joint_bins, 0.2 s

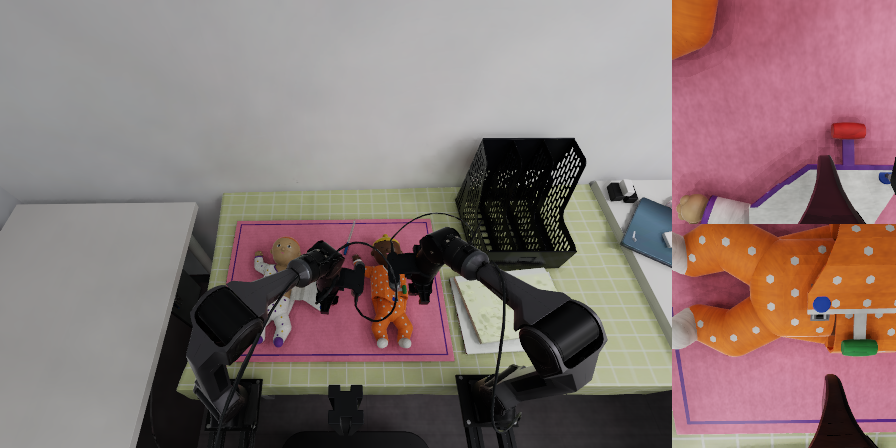R joints 29 91 -59 6 58 -63, 249 -143 109, 2 10 -99, 100 -3 1, 37. L joints -44 106 -66 -1 54 56, 246 68 58, 1 0 -100, -99 14 -1, 35. Camera -85 37 934, 53 1 -85, -2 -100 -2

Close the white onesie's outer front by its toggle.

128 128 128 128 128 128 94 127 130 130 128 124 126 92
